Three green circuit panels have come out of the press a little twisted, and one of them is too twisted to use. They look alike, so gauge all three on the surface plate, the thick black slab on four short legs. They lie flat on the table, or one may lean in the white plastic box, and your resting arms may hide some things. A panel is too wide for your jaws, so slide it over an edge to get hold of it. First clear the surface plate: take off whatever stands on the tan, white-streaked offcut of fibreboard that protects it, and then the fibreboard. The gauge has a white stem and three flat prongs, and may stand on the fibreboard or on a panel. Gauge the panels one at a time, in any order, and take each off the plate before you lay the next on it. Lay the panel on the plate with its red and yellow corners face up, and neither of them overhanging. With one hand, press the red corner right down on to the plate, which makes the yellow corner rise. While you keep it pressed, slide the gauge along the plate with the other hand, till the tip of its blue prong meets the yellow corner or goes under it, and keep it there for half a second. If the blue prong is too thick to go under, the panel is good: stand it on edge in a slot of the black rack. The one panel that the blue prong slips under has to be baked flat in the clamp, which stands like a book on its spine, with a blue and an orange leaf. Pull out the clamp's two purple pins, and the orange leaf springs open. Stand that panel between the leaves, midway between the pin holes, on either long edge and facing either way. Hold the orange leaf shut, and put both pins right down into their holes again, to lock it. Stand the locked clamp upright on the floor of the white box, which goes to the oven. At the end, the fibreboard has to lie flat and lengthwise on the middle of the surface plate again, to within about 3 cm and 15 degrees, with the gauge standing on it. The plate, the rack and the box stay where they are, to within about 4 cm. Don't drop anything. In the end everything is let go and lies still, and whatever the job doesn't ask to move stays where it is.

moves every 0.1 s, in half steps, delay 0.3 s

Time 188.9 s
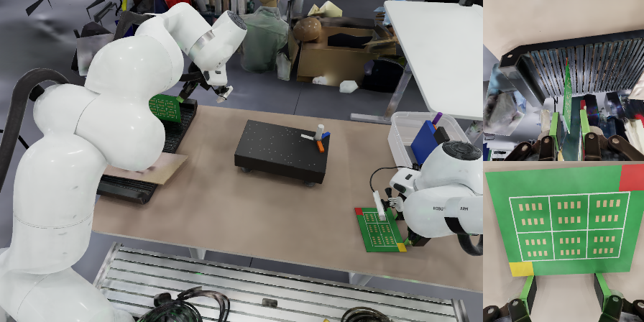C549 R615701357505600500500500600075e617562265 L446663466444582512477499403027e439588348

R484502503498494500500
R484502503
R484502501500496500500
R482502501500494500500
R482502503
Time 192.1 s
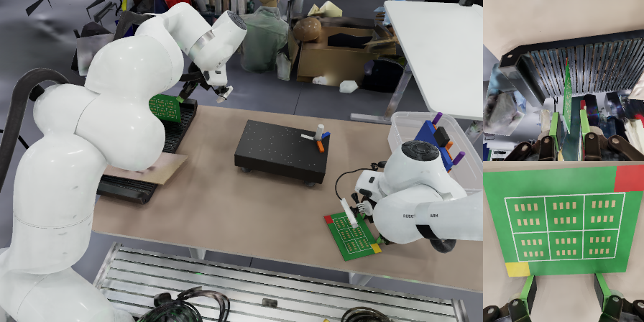C549 R593701358505600502475500597075e613562268 L446663466444582512477499403027e439588348

R484502499500494500500
R483502497
R483502497500496500500
R483502497500494500500
R483502497
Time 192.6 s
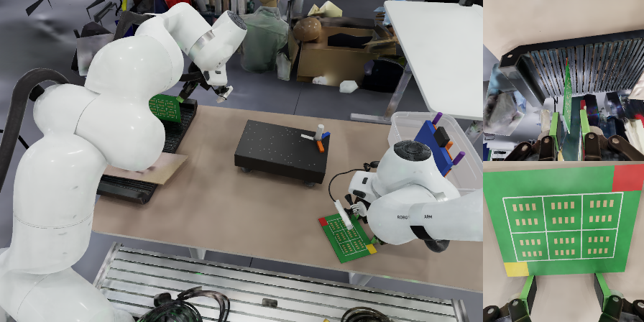C549 R589701358505600502471500596075e613562269 L446663466444582512477499403027e439588348

R483502497500496500500
R481502497498496500500
R481502497498494500500
R483502497
R485502497500496500500
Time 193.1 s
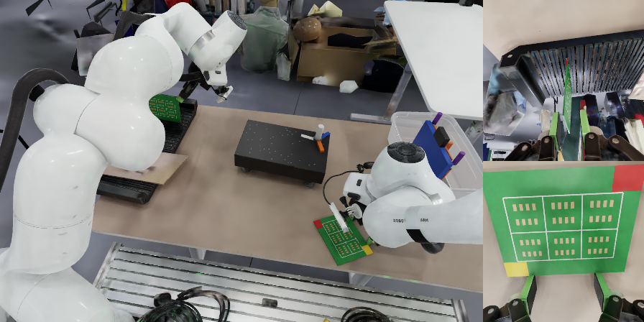C549 R585701358505600502467500594075e612562269 L446663466444582512477499403027e439588348

R483502495500496500500
R483502495500494500500
R483502497
R483502497500496500500
R483502497500496500500
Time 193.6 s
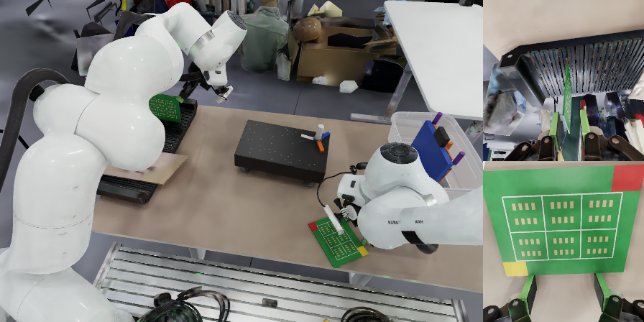C549 R581701357504600502463500593075e611562269 L446663466444582512477499403027e439588348

R481502496500494500500
R483502495
R483502495500496500500
R483502497500496500500
R483502497500494500500
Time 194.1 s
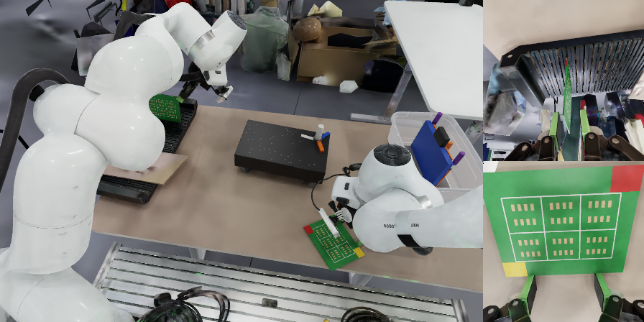C549 R578701356504600502459500591075e611562270 L446663466444582512477499403027e439588348

R483502495
R483502495498496500500
R483502495498496500500
R483502495500494500500
R485500495
